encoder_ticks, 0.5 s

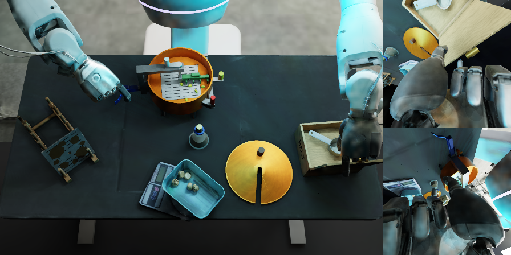R joints 118 -71 -34 110 -94 16 15, 393 -189 206, -12 22 -97, -86 -50 0, 35, tips -49 -75 199, -46 -121 201, -24 -78 97, -3 -79 92, 16 -86 82. L joints 106 -47 -23 52 -102 22 12, 619 419 228, 1 21 -98, 100 7 2, 47, tips -49 70 196, -48 127 197, -24 80 99, -4 81 93, 15 86 83. Camera 988 7 1223, -43 1 -91, 2 100 0
3391,1237,1665,3295,982,2227,2221,35,-49,-75,199,-46,-121,201,-24,-78,97,-3,-79,92,16,-86,82,3254,1513,1784,2638,889,2301,2188,47,-49,70,196,-48,127,197,-24,80,99,-4,81,93,15,86,83

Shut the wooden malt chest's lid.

3391,1237,1665,3295,982,2227,2221,36,-49,-75,199,-46,-121,201,-24,-78,97,-3,-79,92,16,-86,82,3227,1505,1781,2651,894,2275,2169,49,-49,71,196,-48,127,197,-24,80,99,-4,81,93,15,86,83
